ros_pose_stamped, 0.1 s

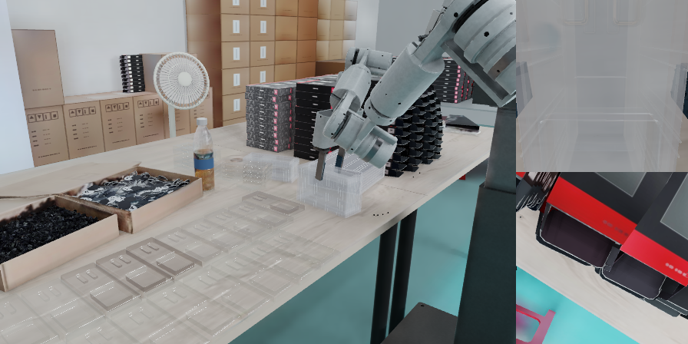R 413 -419 360, 29 0 -96, 61 -77 19, 94. L 446 107 103, 17 -2 -99, -10 -100 1, 74. Camera -178 1105 478, 63 -71 -31, -75 -67 0
right_pose: {position: {x: 0.4130, y: -0.4186, z: 0.3604}, orientation: {x: 0.930, y: 0.335, z: 0.140, w: 0.052}}
right_gripper: {position: 0.0940}
left_pose: {position: {x: 0.4462, y: 0.1067, z: 0.1027}, orientation: {x: 0.995, y: -0.049, z: 0.086, w: 0.008}}
left_gripper: {position: 0.0739}

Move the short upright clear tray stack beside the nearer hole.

right_pose: {position: {x: 0.4131, y: -0.4184, z: 0.3605}, orientation: {x: 0.930, y: 0.335, z: 0.140, w: 0.052}}
left_pose: {position: {x: 0.4464, y: 0.1069, z: 0.1136}, orientation: {x: 0.995, y: -0.048, z: 0.086, w: 0.007}}
left_gripper: {position: 0.0564}
